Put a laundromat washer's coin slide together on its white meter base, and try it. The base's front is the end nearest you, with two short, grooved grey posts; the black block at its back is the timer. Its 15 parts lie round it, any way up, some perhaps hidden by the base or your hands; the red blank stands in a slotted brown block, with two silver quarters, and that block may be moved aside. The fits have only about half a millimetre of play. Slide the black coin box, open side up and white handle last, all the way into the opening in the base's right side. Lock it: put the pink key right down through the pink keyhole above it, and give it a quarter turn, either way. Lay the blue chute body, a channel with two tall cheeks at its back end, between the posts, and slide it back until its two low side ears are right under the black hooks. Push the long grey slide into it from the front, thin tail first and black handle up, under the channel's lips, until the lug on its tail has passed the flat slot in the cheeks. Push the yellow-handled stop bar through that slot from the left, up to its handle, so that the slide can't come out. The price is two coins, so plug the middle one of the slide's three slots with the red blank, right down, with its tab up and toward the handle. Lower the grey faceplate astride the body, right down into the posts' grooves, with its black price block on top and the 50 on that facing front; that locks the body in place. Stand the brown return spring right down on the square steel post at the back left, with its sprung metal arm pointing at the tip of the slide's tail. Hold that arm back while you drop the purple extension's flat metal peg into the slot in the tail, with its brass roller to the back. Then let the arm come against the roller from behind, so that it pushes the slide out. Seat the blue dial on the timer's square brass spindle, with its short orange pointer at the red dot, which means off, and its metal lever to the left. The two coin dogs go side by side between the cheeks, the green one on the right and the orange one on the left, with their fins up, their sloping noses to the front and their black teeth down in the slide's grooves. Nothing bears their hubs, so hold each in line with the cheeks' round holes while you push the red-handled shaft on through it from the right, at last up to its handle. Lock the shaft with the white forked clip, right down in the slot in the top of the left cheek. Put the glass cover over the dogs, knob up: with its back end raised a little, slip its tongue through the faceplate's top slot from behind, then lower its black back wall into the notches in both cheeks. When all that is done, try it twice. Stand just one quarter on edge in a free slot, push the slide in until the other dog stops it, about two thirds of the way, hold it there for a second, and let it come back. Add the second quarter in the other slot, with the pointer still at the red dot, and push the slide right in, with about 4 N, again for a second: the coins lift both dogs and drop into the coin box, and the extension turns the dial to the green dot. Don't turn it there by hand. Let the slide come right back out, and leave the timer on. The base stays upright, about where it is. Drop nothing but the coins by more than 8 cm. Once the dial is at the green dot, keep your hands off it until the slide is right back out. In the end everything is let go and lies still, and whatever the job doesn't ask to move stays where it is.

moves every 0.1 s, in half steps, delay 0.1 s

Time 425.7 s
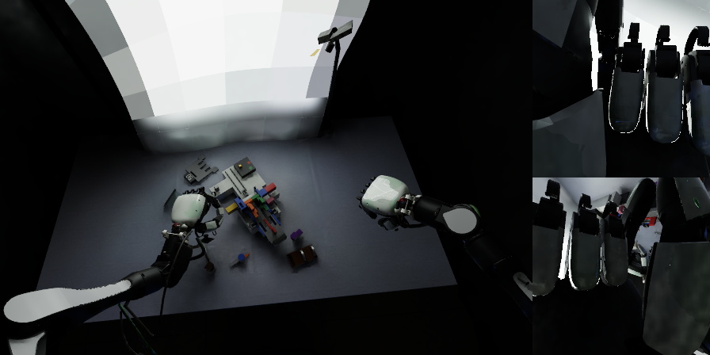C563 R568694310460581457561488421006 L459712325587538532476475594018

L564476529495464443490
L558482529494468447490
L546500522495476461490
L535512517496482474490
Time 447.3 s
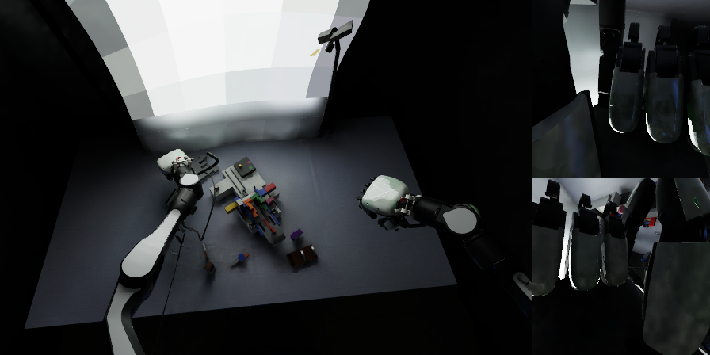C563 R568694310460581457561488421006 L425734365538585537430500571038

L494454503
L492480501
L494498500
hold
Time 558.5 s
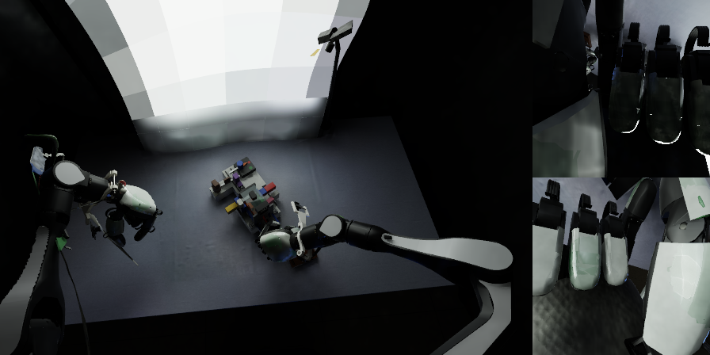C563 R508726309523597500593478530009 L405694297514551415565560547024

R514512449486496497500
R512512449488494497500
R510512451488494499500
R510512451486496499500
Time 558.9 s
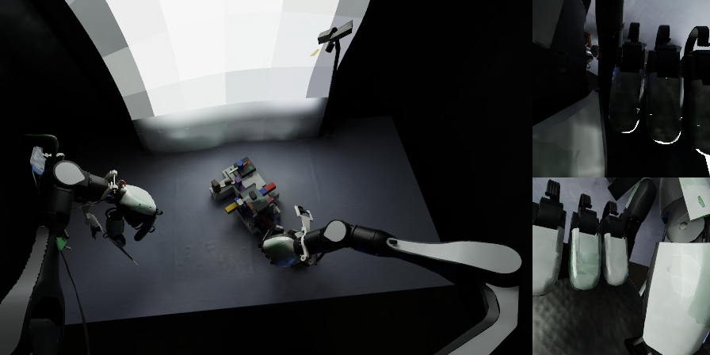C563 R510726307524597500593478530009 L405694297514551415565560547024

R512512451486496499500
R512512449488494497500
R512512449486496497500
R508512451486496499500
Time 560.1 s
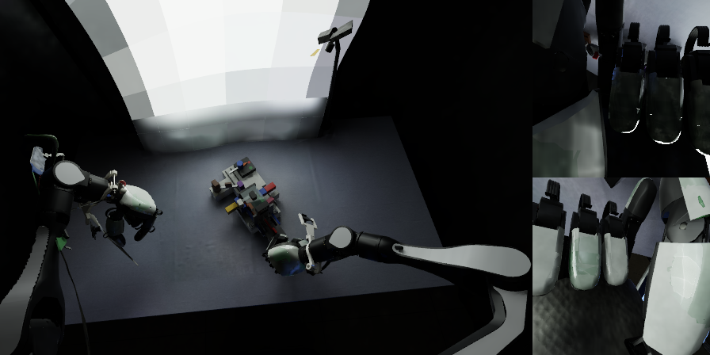C563 R512727300524597496592479532009 L405694297514551415565560547024

R500502496
hold
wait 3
R520492504502502496500 L514498501498500496500
R540484505503504492500 L530496502499502494500
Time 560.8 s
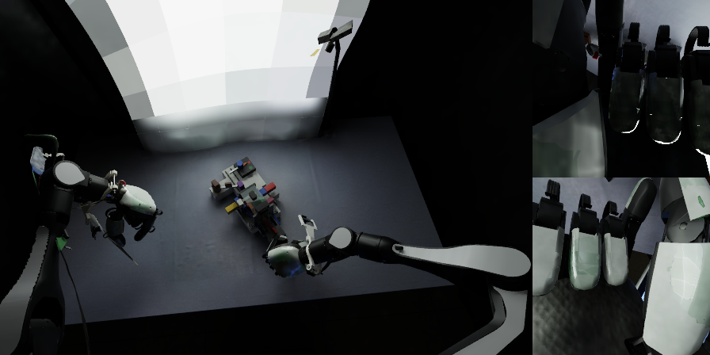C563 R513727300525597495592478533009 L405694297514551415565560547024

R574476508505510484500 L560490505497502486500
R596470510506512480500 L584484507494504477500
R613466511508514477500 L604478505493504469500
R623464512508516477500 L614474501491504467500
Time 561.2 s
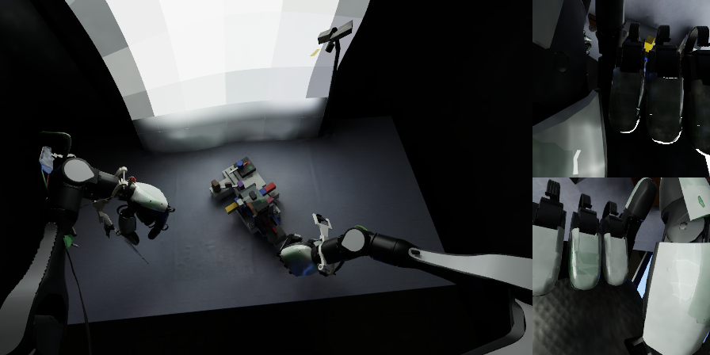C563 R526723300535594494591468527009 L417692298519547414572553545024

R625464512508516477500 L617468496489504467500
R628464511508516475500 L617464492485504465500
R632464511508516473500 L614458485483504464500
R634466509506518472500 L612454481481502464500
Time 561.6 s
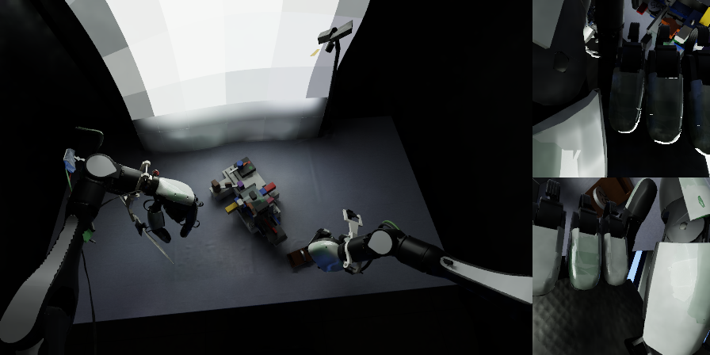C563 R552717302551586494585450515009 L442684297529530409584537539024

R634466509506518472500 L608446477477504464500
R632464511506518474500 L604442475473504464500
R632464511506518474500 L600436474471504463500
R634462511506518472500 L597432472469504465500
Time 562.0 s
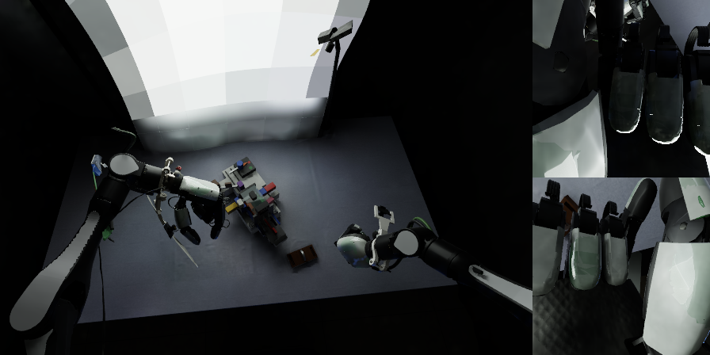C563 R572712303562578491578438507009 L460674293533509406591523534024

R632462509506518472500 L591426471463506465496
R630462509508518475500 L585420471459506462500
R632462509508518475500 L578414474455506462500
R634462509506518472500 L572410476451508462500
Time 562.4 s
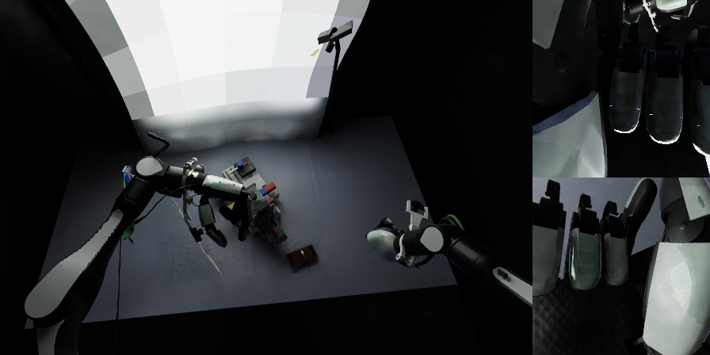C563 R598705305574566487566425496009 L479656287528471408596506528024

R630464509504518470500 L561410485447510463500
R626466508504518472500 L555410491443510465500
R580480505503510482500 L546414502441510467500
R543490496499508488500 L537418509441510467500
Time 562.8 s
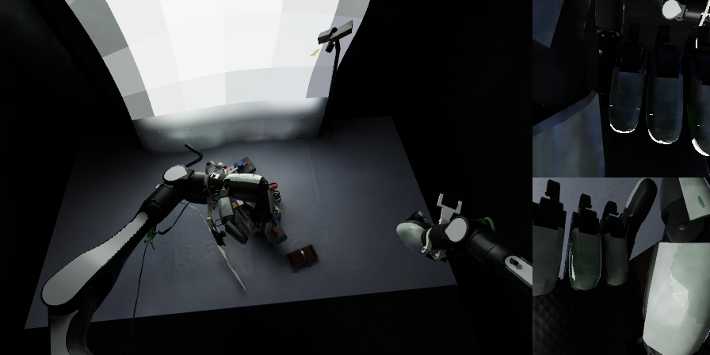C563 R619699307582555482553416487009 L489638286512433426597491523024

R514498495498504496500 L528430520438510469500
L524436528438512471500
L519450540438514473500
L516458546436514475500
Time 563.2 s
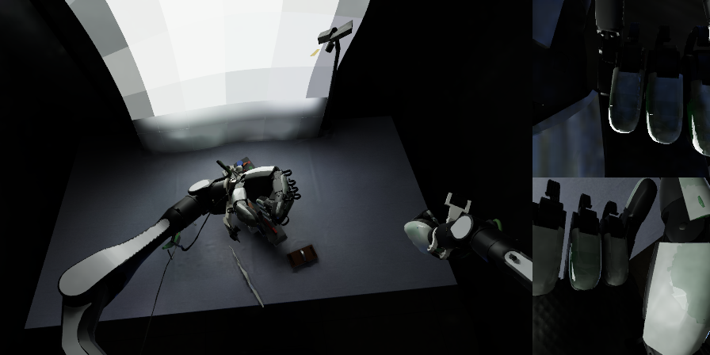C563 R620699306582554481552416487009 L493625292491408461596481522024

L514472553436514477500
L511482555436514477500
L513498561436514477500
L513510563436516479500
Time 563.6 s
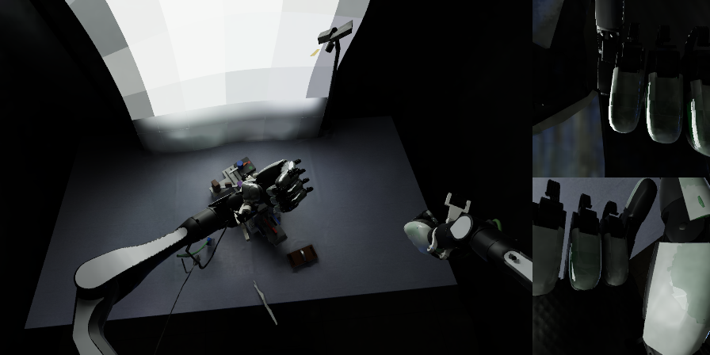C563 R620699306582554481552416487009 L494620304473404506594475524024

L517526566435516481500
L517536566435516481500
L519552562435516481500
L521562558435516481500
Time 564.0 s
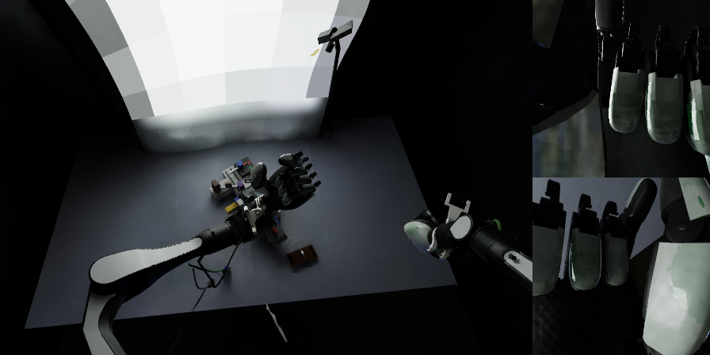C563 R620699306582554481552416487009 L496627317463421549593473526024

L526576552433516480500
L528584548433516482500
L533598537433516482500
L534604529435514485500
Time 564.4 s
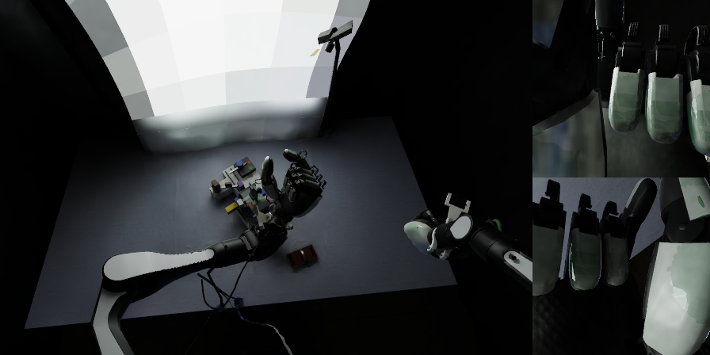C563 R620699306582554481552416487009 L500640327461452579592473528024

L535612517437514485500
L535614509437512485500
L536614497439512485500
L537614487441512485500
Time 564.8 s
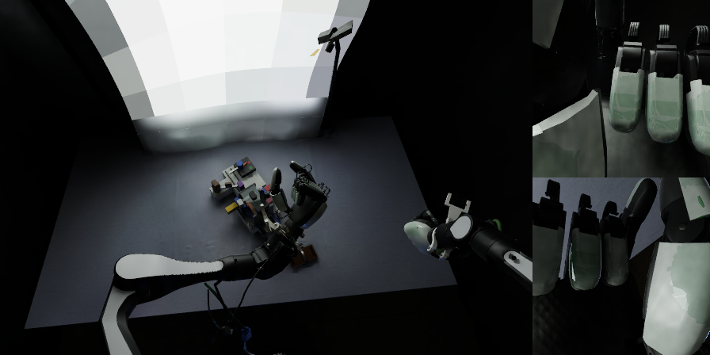C563 R620699306582554481552416487009 L506665331466500594591476533024

L538614475443512487500
L537614467445510489500
L536610457445510489500
L534608451447508490500
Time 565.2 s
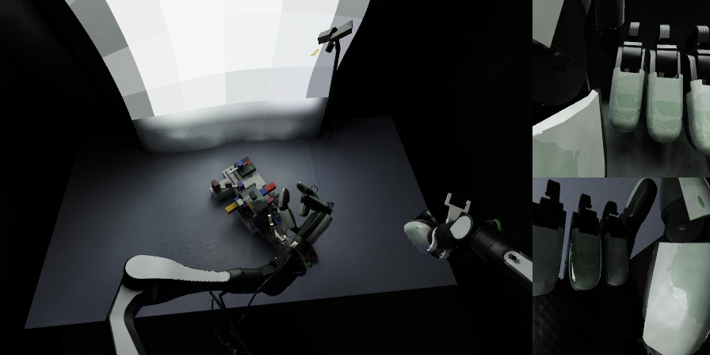C563 R620699306582554481552416487009 L512687326474538589592481535024

L533602441449508492500
L532600434449508492500
L530594426449506492500
L529590420449506492500
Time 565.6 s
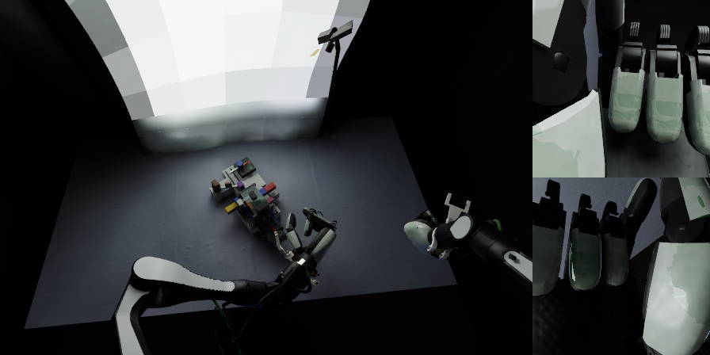C563 R620699306582554481552416487009 L517707314480568570592489537024

L527586414451506492500
L526580410450506494500
L524576404450504494500
L522570402452504494500
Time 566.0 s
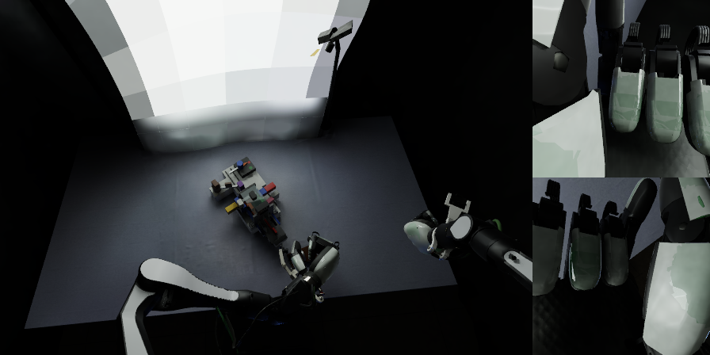C563 R620699306582554481552416487009 L521722300485587547593496537024

L515542437472504498500
L508514475490502499500
L502500496
hold
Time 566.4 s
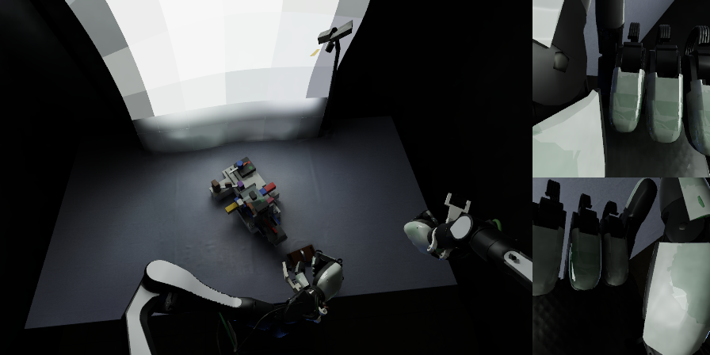C563 R620699306582554481552416487009 L524729289488594532593500535024

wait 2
L493508515
L486516529502498502500
L479526540
L478532544
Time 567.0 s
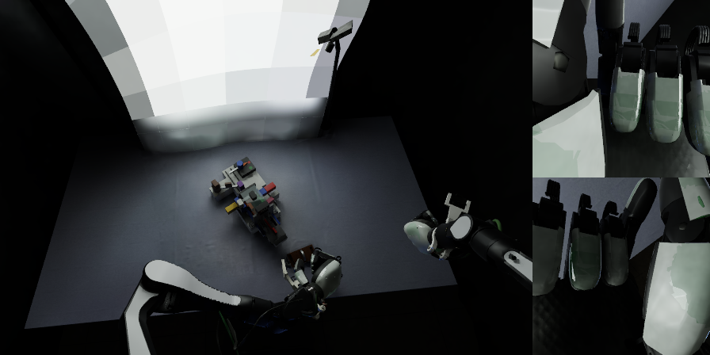C563 R620699306582554481552416487009 L523731293488594532593500536024

L483530535
L486524527
L493512513502500500477
L498506506500500500477
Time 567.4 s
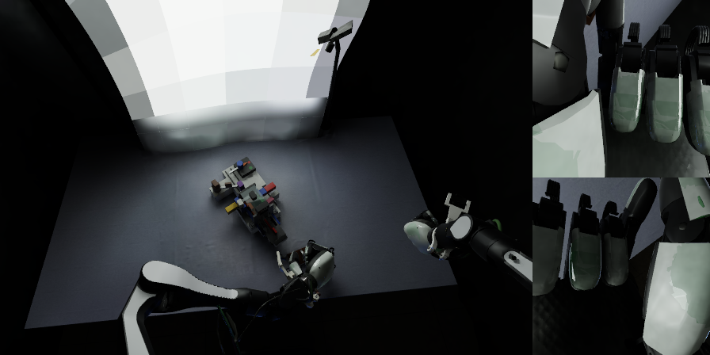C563 R620699306582554481552416487009 L520735298487594533593500537019

L500502500500500500488
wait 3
L502496500
L504492500
L502482500
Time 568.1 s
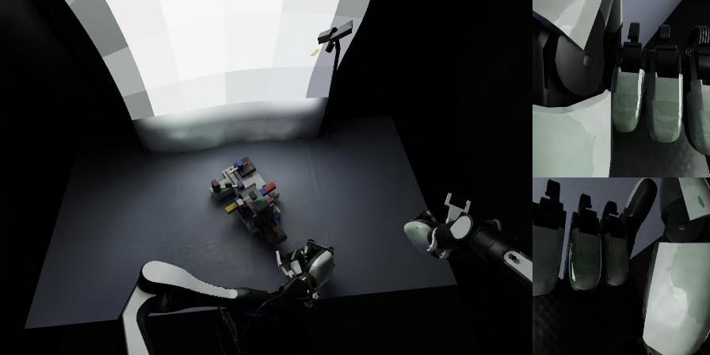C563 R620699306582554481552416487009 L520735298487594533593500537004

L502472500
L502452500
L500440502
L498458500
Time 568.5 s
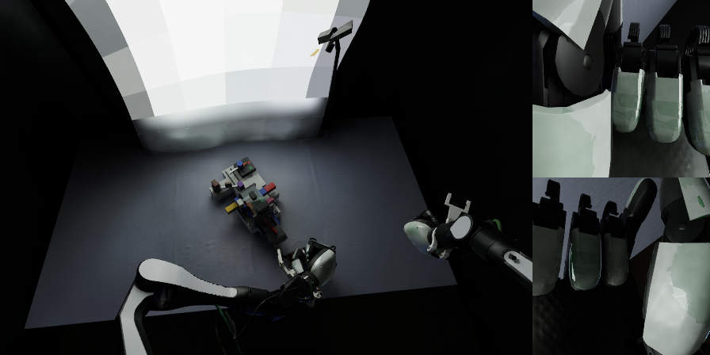C563 R620699306582554481552416487009 L521729298487594533593500536004

L498484500
L496500498
hold
hold
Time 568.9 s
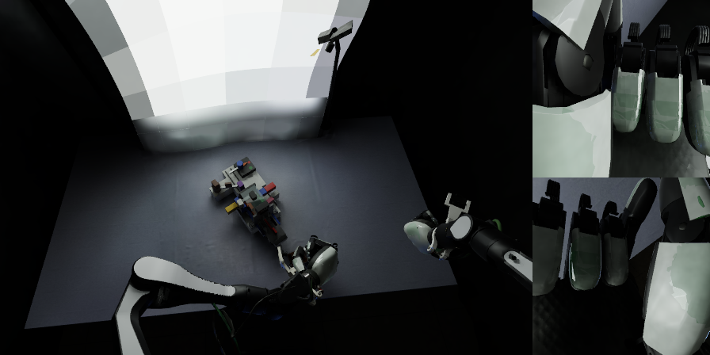C563 R620699306582554481552416487009 L521725298488594533593500537004

hold
L489478509500498500500
L480458520500494500500
L462436541502488498500
L449428556502486498500
L441450561500484500500
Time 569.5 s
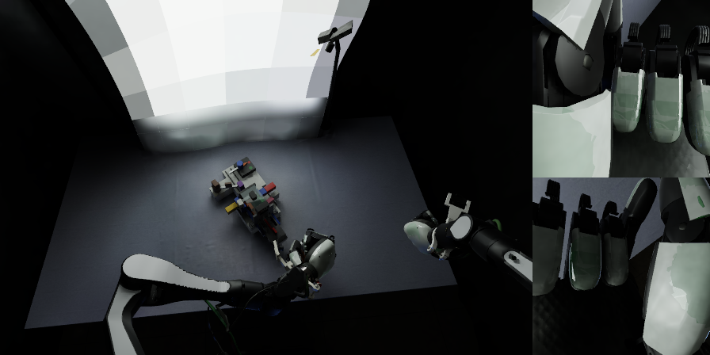C563 R620699306582554481552416487009 L517717302486594532591499541004

L441472561500482500500
L443484557500484502500
L463490539500490502500
L467506533500492500500
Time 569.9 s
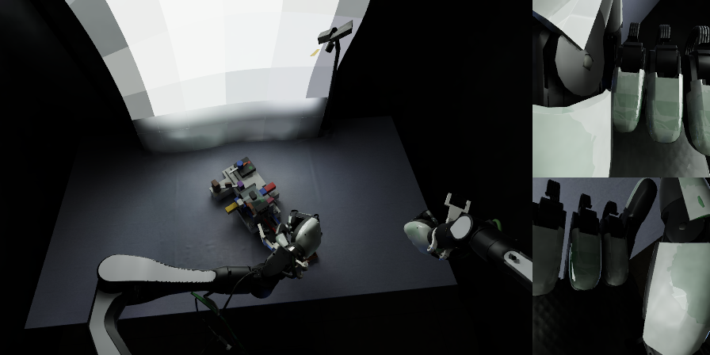C563 R620699306582554481552416487009 L506711313482594530587500550004

L467520531500492500500
L467524531500492500500
L469518530500492502500
L482508519
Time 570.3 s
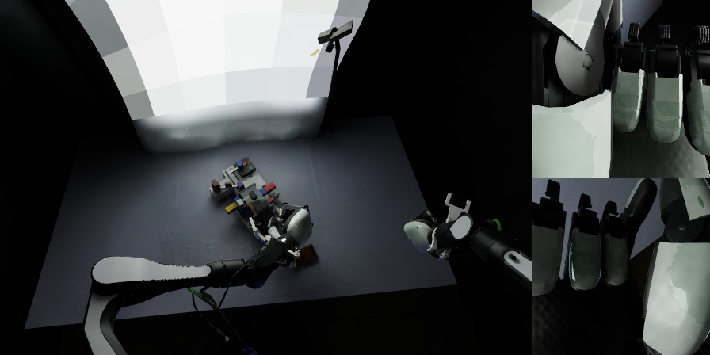C563 R620699306582554481552416487009 L500715319481594529584500555004

L493512511
L497518508500498498500
L496520506
L498516506
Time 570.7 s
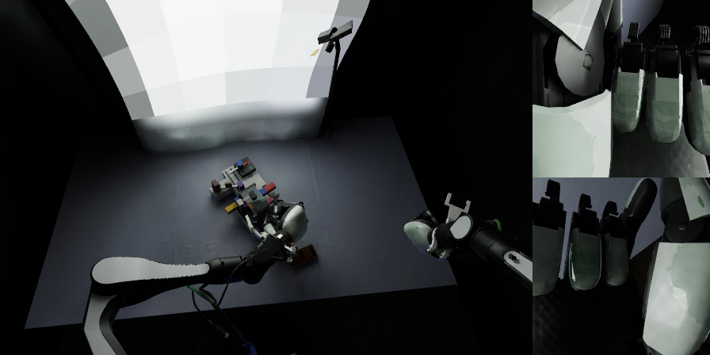C563 R620699306582554481552416487009 L498717321480594528582500557004

L500514506
L500514506
L500514506
L502510504
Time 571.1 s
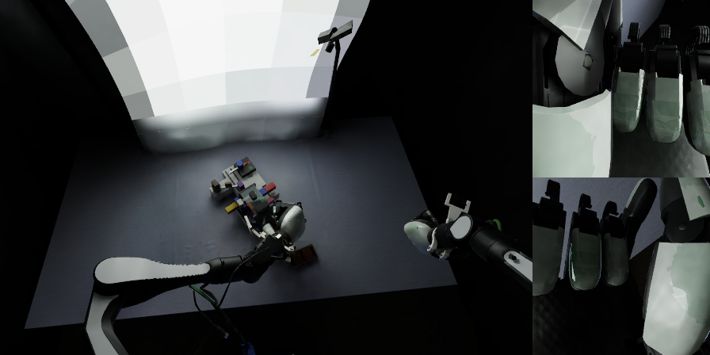C563 R620699306582554481552416487009 L497720322480594529582500557004

L502504502
hold
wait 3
L502504500
L502506500502502500500
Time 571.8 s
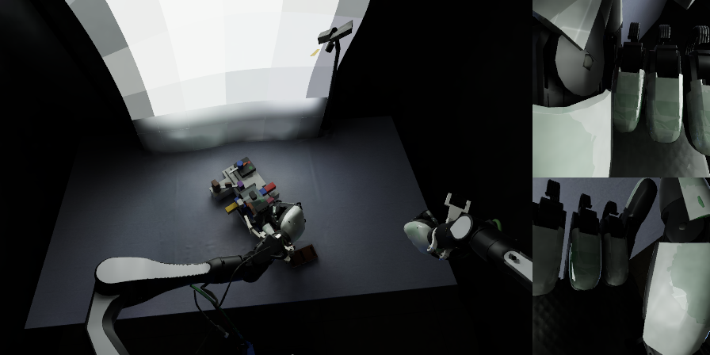C563 R620699306582554481552416487009 L497721322480594529582500557004

L500506500
L500504500
L500504500
L500506500
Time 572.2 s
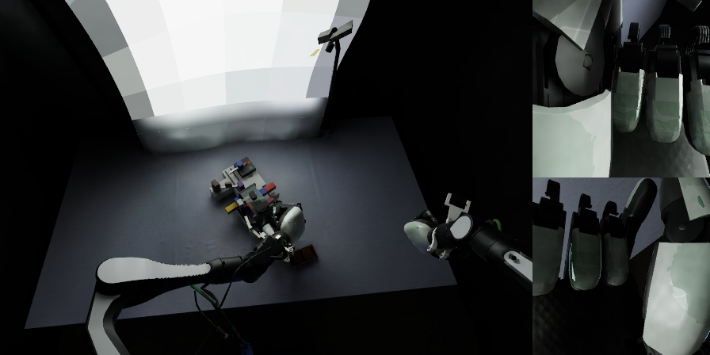C563 R620699306582554481552416487009 L498721322480593530583500556004

L500510500
L500512500
L500514500
L500516498
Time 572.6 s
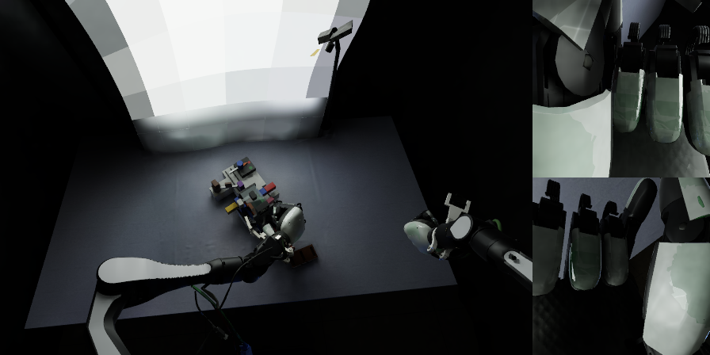C563 R620699306582554481552416487009 L498722323480593531583499556004

L500516498
L498516498
L498516496
L499516494
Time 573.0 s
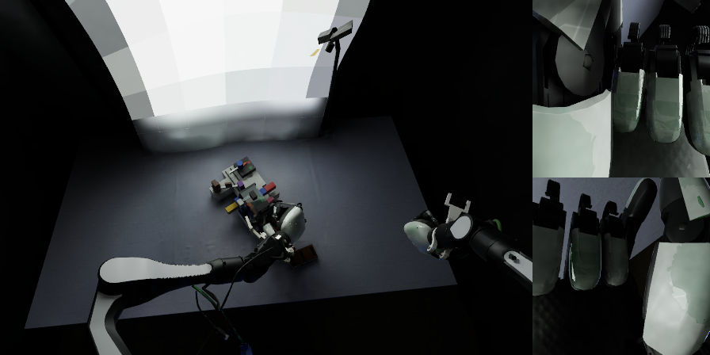C563 R620699306582554481552416487009 L498722323480593532583498556004

L498514496
L499516494
L499516494
L499514494
L499516494
L499514494
L499514494
L499514494
L499516494
L498502496
L496488496496500500500
L502488494496498498500
L506490497499496494500
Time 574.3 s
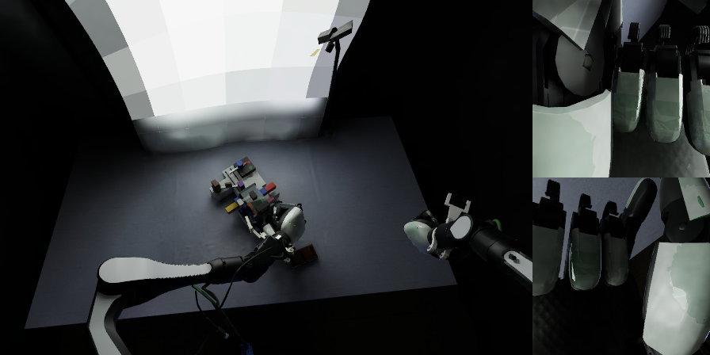C563 R620699306582554481552416487009 L498721322481593530583499556004

L502500498
L498504500500498500500
L496506500
L496510498
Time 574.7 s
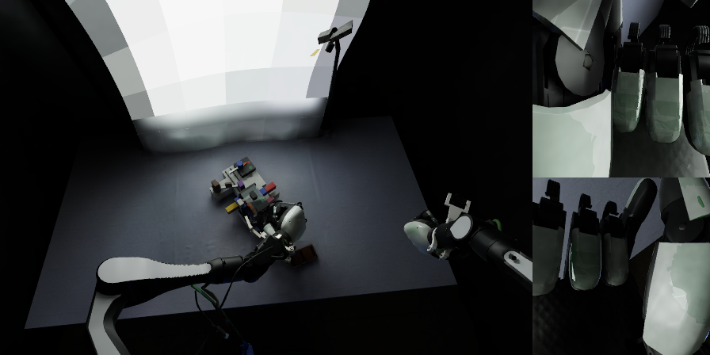C563 R620699306582554481552416487009 L498721322482594529582498557004

L498512500
L498510502
L500510500
L500508500
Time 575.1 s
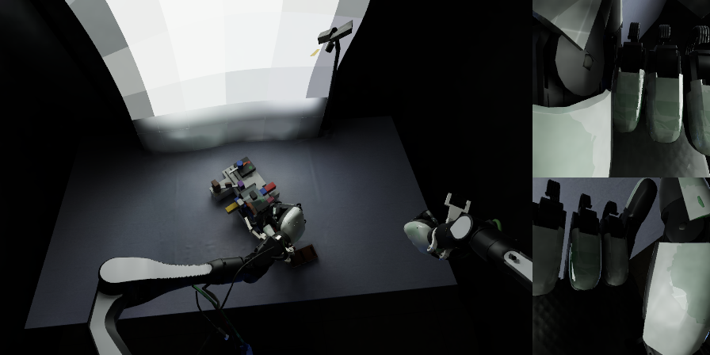C563 R620699306582554481552416487009 L498723322482594529582498557004

L500506498
L500506498
L500504498
L500504498
